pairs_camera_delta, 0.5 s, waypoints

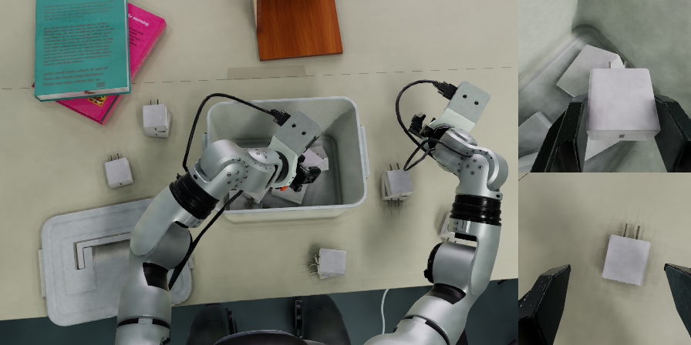R 313 -73 907, 25 -21 95, 85 52 -11, 68. L 79 -12 867, 54 -4 84, 69 58 -42, 41. Camera 918, 0 -28 -96

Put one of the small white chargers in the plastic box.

R: position x=+8 y=+4 z=+10 rotation rx=-1.4 ry=+2.4 rz=+3.2 grip=-1 | L: position x=+15 y=+3 z=+1 rotation rx=+0.0 ry=+0.1 rz=+0.5 grip=-13
